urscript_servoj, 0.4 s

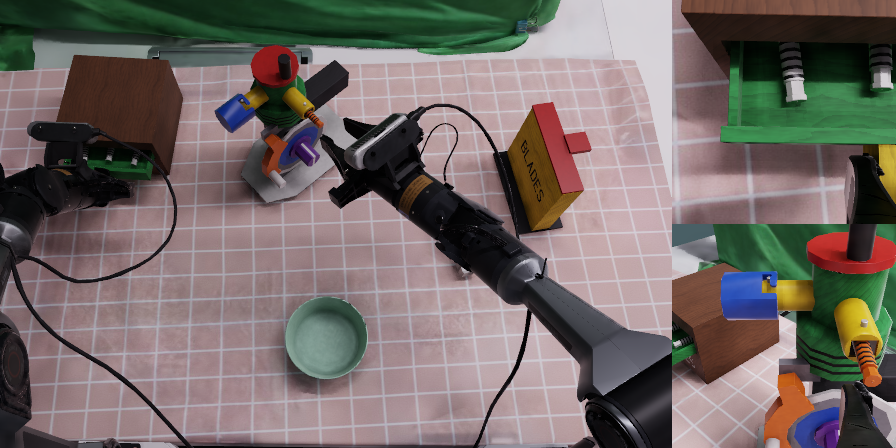R joints 28 94 -58 -40 -21 34, 407 -12 225, 70 66 -28, 68 -73 0, 35. L joints 10 97 -59 -16 27 24, 406 348 79, 51 -2 -86, -5 -100 0, 14. Camera 10 -3 912, 37 -1 -93, 1 -100 1
servoj([0.4814, 1.6359, -1.0081, -0.7067, -0.3588, 0.6014]) # right
rq_move(165) # right
servoj([0.1745, 1.6893, -1.0259, -0.2860, 0.4719, 0.4197]) # left
rq_move(219) # left

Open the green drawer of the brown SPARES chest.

servoj([0.4857, 1.6262, -1.0047, -0.7175, -0.3425, 0.6137]) # right
rq_move(167) # right
servoj([0.2315, 1.5048, -0.7961, -0.3533, 0.4590, 0.5349]) # left
rq_move(255) # left
